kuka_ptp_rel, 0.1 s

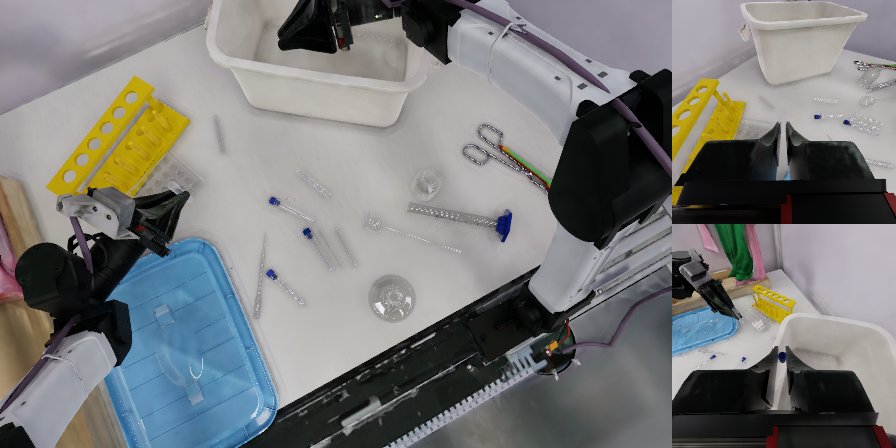R joints 2 113 90 2 -63 -16, 503 -138 230, 38 91 -15, 92 -39 -5, 11. L joints -10 108 45 53 50 6, 417 106 113, 50 -86 -11, -86 -51 4, 10. Camera 141 -27 741, 19 -9 -98, -47 -88 -1

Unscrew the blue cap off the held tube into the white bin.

R: PTP_REL {A1 -0.65, A2 1.51, A3 1.86, A4 -0.67, A5 1.33, A6 -0.31}
R: GRIP(0.0)
L: PTP_REL {A1 0.19, A2 0.18, A3 0.23, A4 0.20, A5 -2.24, A6 -0.18}
L: GRIP(0.0)
